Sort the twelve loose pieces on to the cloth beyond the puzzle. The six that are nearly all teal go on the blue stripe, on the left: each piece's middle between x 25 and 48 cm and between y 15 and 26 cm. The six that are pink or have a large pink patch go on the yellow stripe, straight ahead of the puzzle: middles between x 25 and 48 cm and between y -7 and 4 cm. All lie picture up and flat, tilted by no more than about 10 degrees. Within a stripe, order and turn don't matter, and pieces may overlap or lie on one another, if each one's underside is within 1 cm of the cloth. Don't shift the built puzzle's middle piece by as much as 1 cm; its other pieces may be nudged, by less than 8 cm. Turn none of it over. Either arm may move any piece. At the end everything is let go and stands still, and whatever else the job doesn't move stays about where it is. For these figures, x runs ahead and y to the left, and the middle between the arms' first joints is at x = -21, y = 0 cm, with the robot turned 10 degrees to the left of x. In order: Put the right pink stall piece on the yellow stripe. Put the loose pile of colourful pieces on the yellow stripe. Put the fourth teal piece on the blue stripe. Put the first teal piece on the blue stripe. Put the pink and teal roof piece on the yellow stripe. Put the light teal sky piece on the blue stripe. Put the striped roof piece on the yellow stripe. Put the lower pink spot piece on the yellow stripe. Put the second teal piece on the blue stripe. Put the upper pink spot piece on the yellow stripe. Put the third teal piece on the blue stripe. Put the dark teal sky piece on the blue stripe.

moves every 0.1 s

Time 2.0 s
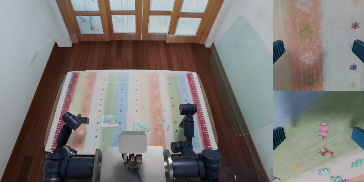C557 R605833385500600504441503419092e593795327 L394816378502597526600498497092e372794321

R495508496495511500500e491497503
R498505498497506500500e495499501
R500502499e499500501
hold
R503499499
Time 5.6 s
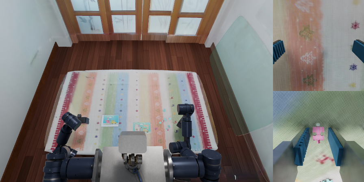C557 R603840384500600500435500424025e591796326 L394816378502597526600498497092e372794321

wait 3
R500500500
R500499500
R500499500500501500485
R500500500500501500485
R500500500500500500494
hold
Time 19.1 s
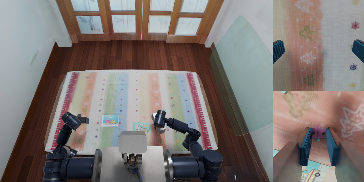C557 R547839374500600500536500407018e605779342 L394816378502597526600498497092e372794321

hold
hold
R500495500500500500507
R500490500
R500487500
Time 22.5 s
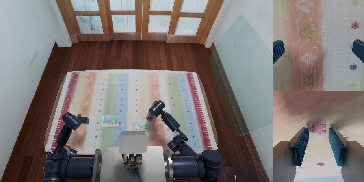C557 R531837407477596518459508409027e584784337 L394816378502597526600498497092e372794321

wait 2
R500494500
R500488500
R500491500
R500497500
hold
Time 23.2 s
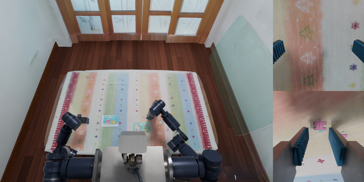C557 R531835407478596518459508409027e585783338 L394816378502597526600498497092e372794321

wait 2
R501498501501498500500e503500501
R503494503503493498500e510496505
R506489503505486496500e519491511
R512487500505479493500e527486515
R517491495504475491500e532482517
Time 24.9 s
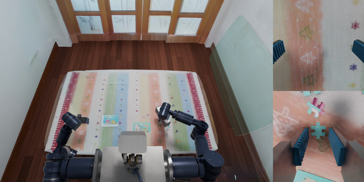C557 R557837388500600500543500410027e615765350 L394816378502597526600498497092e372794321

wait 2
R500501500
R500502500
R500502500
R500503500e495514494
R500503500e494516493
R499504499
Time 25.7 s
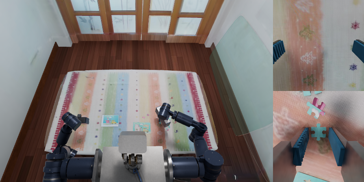C557 R558839388500600501543500410027e614768349 L394816378502597526600498497092e372794321

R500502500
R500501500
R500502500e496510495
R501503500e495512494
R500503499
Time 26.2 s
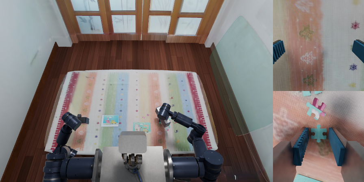C557 R558840388500600501543501410027e612771347 L394816378502597526600498497092e372794321

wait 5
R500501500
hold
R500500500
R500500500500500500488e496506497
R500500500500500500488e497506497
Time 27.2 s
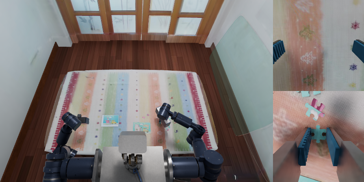C557 R558840388500600500543500410020e612772346 L394816378502597526600498497092e372794321

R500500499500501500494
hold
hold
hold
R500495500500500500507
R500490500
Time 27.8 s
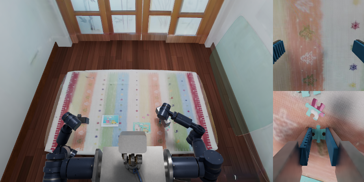C557 R558839388500600500542500409019e611772346 L394816378502597526600498497092e372794321

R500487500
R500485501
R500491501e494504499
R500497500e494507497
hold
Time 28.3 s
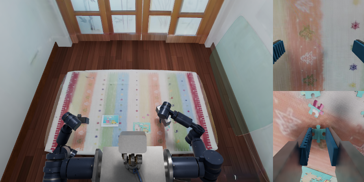C557 R558834388500600501542501409019e610772347 L394816378502597526600498497092e372794321

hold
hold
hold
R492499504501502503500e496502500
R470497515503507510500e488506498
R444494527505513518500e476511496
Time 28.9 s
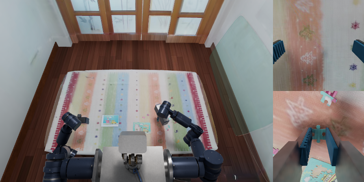C557 R549833392490599504535507407019e606774345 L394816378502597526600498497092e372794321

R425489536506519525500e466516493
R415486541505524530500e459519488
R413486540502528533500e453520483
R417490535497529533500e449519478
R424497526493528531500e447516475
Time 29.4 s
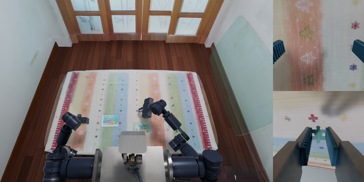C557 R506827413445580524478513403018e584783337 L394816378502597526600498497092e372794321

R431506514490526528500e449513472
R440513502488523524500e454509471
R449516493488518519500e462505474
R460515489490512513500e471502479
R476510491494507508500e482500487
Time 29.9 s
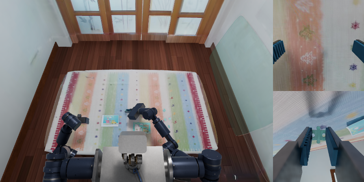C557 R480833413429563532447483417018e565787325 L394816378502597526600498497092e372794321

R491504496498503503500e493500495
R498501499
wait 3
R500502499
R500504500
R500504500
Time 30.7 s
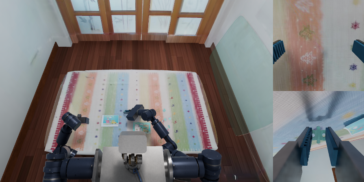C557 R478834412428562532446480418018e563787324 L394816378502597526600498497092e372794321

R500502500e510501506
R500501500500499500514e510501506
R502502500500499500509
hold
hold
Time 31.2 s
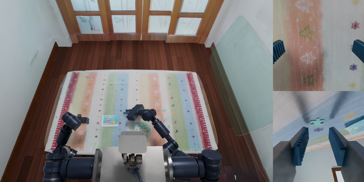C557 R478835412428562532446480418028e566787325 L394816378502597526600498497092e372794321

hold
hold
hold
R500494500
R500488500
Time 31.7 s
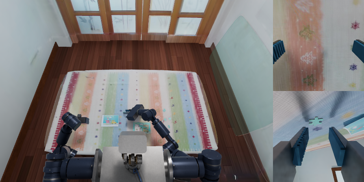C557 R478833412428562532446480418028e566787325 L394816378502597526600498497092e372794321

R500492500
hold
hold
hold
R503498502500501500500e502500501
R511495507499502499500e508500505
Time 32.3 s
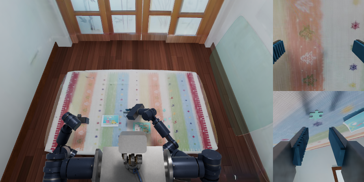C557 R479831413428562532446480419028e567787326 L394816378502597526600498497092e372794321

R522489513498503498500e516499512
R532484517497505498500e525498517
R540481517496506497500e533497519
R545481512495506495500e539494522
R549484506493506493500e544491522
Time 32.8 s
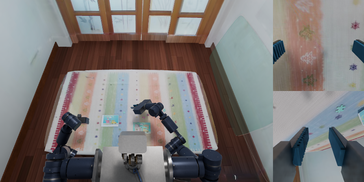C557 R498823419436569534436476427028e583785335 L394816378502597526600498497092e372794321

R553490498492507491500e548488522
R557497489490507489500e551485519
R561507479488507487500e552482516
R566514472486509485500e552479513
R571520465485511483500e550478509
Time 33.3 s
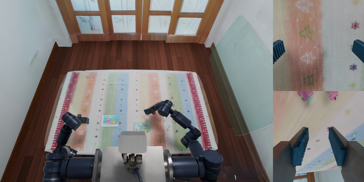C557 R529825409459588524421478443028e608776344 L394816378502597526600498497092e372794321

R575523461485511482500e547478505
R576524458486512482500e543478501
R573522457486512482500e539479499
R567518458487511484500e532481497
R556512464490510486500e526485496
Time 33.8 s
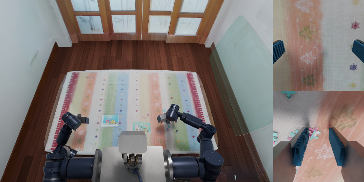C557 R566836388492600505406494467028e628766345 L394816378502597526600498497092e372794321

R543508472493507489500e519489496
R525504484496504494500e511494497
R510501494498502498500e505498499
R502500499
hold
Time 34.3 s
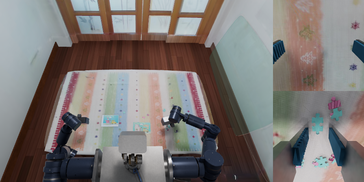C557 R575838382500600500404500472028e633764344 L394816378502597526600498497092e372794321

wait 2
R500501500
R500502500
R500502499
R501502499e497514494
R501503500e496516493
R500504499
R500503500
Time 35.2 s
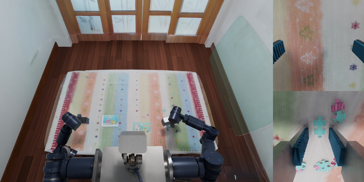C557 R576839381500600500404500472028e632768342 L394816378502597526600498497092e372794321

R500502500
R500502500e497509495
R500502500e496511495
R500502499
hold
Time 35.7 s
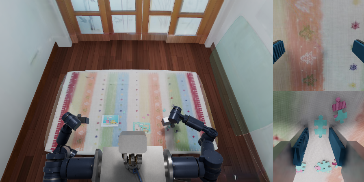C557 R576840381500600500404500472028e631771340 L394816378502597526600498497092e372794321

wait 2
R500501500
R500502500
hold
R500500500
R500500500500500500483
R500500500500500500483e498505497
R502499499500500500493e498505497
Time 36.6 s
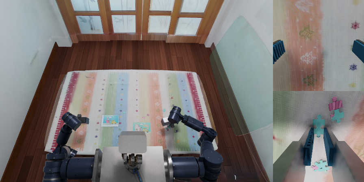C557 R575840381499600500404499472014e630771340 L394816378502597526600498497092e372794321

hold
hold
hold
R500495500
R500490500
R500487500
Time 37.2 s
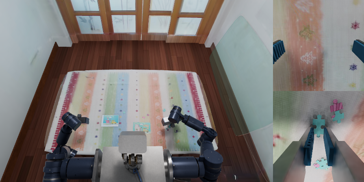C557 R576837381500600500404500471013e630771340 L394816378502597526600498497092e372794321

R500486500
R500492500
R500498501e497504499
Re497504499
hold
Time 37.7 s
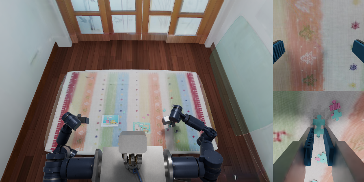C557 R576834381500600500404500472013e629771341 L394816378502597526600498497092e372794321

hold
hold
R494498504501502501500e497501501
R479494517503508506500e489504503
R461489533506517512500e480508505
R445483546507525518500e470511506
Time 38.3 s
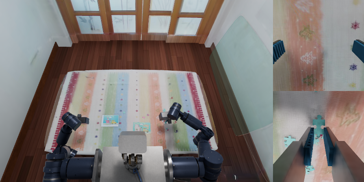C557 R565831391488599507401489490013e623773342 L394816378502597526600498497092e372794321

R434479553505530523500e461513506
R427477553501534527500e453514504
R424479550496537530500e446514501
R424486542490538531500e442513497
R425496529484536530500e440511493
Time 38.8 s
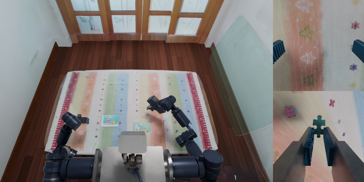C557 R527821417450584522435447555013e597780342 L394816378502597526600498497092e372794321

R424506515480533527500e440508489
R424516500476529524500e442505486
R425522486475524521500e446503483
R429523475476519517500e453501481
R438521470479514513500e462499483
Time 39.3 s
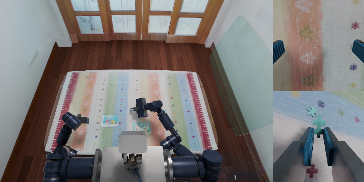C557 R489831412430569518491467594013e570782335 L394816378502597526600498497092e372794321

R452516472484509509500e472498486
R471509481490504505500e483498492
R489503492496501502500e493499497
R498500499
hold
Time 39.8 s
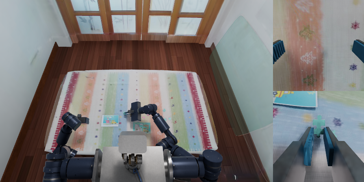C557 R479834406427567514498478598013e563781331 L394816378502597526600498497092e372794321

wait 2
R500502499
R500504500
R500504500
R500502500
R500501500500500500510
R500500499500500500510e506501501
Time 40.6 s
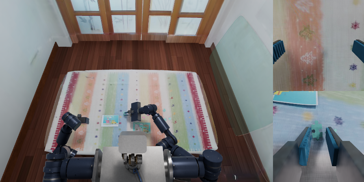C557 R478835405427567513498479598021e563781332 L394816378502597526600498497092e372794321

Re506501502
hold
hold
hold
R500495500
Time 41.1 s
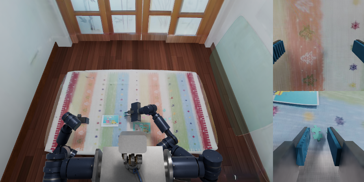C557 R478835406427567513499479598023e564781332 L394816378502597526600498497092e372794321

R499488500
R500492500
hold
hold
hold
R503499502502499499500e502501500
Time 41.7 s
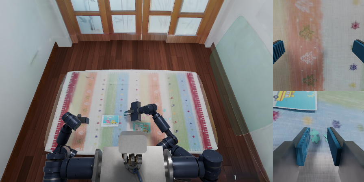C557 R479832406427567514498478598023e565781332 L394816378502597526600498497092e372794321

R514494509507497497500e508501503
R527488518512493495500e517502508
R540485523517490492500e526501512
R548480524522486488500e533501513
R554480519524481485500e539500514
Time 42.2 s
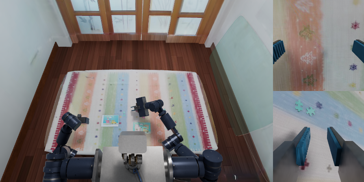C557 R497824416433572521474451584023e577782337 L394816378502597526600498497092e372794321

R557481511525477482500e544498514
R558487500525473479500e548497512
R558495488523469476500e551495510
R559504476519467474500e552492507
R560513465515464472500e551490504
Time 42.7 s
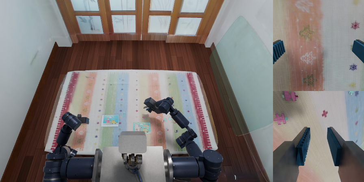C557 R527821411454586522418449527023e602779342 L394816378502597526600498497092e372794321

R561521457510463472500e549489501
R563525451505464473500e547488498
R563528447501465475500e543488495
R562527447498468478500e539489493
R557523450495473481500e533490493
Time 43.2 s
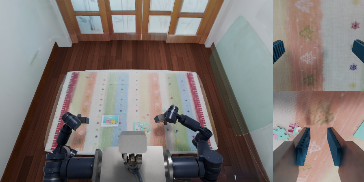C557 R559833385486599508407490464023e624774341 L394816378502597526600498497092e372794321

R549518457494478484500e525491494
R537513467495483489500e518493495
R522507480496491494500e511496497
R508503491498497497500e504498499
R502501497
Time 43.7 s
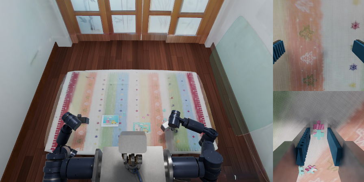C557 R572838373500600500416500445023e631771340 L394816378502597526600498497092e372794321

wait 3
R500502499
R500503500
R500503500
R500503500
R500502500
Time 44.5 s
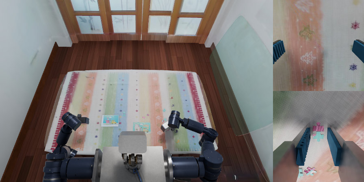C557 R572838373500600500417500445023e631771340 L394816378502597526600498497092e372794321

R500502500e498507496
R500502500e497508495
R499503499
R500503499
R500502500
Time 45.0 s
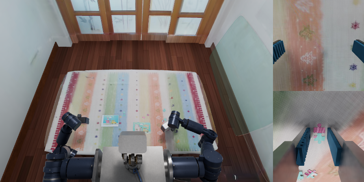C557 R572840373500600500417500445023e630773338 L394816378502597526600498497092e372794321

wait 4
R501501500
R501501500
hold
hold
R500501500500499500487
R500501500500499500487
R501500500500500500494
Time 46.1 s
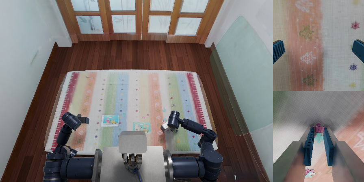C557 R572840373500600500417500444013e630773339 L394816378502597526600498497092e372794321

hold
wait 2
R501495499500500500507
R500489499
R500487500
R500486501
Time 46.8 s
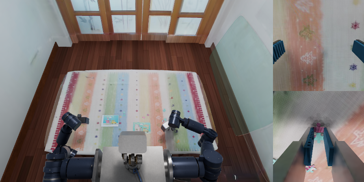C557 R572836373500600500417500444013e630772339 L394816378502597526600498497092e372794321

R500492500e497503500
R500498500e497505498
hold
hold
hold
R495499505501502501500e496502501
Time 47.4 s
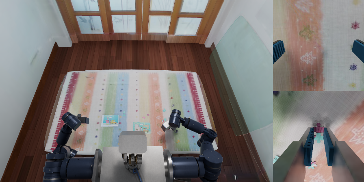C557 R572834373500600500417500445013e628773339 L394816378502597526600498497092e372794321

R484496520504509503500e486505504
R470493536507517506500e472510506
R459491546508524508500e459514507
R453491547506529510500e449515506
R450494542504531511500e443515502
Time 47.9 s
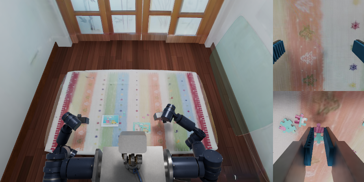C557 R557830392491599513403494477013e614778342 L394816378502597526600498497092e372794321

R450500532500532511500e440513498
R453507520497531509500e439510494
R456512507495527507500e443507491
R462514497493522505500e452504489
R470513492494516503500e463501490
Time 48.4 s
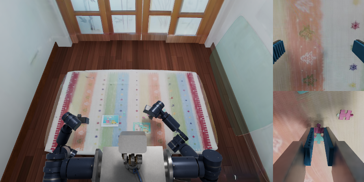C557 R533835400485598513408481534013e584783338 L394816378502597526600498497092e372794321

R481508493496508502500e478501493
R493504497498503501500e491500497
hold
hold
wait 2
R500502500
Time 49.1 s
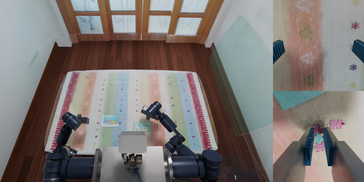C557 R529836399484598512410480539013e578783336 L394816378502597526600498497092e372794321

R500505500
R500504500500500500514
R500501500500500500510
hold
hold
